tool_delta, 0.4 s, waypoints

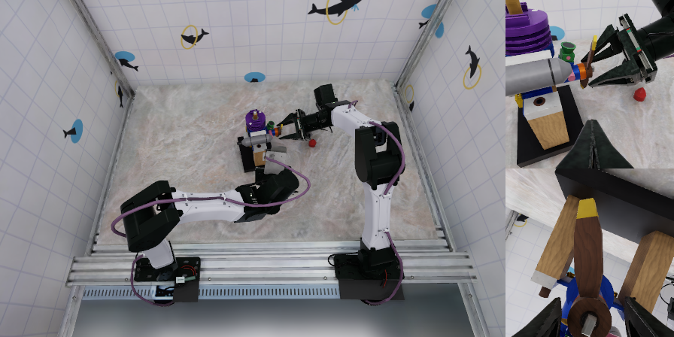R 62 833 615, -90 44 3, 17 40 -90, 44. L 37 766 464, 14 29 95, 99 -1 -14, 0. Camera 945, -4 87 49, 100 4 0

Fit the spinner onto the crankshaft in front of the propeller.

R508505457496508497501 L500500500
